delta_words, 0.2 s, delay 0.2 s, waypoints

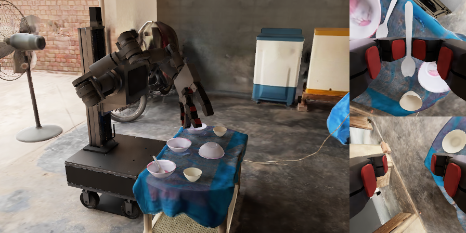R 141 539 1436, 34 70 -63, -36 72 60, 106. L 72 791 1933, 0 100 -1, -18 1 98, 2. Camera 878, 0 34 94, 100 0 0

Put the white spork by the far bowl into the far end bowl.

R up 1 near 4 tipaway 0 L right 7 down 2 away 18 tipaway 0 close 2
